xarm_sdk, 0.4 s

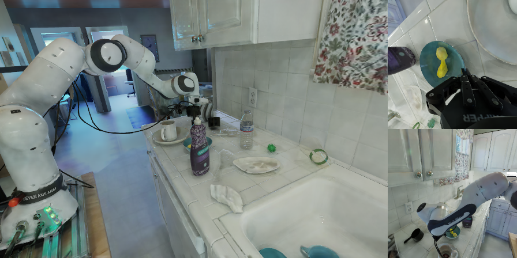R 645 101 41, -21 -42 -88, 39 79 -47, 4. Camera 187 -693 476, 45 80 -39, 85 -52 -8
arm.set_servo_cartesian([645.4, 100.6, 40.7, -152.1, -0.2, 153.6])
arm.set_gripper_position(39)

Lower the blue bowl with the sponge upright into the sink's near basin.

arm.set_servo_cartesian([643.6, 99.2, 48.6, -152.2, -0.3, 153.4])
arm.set_gripper_position(0)
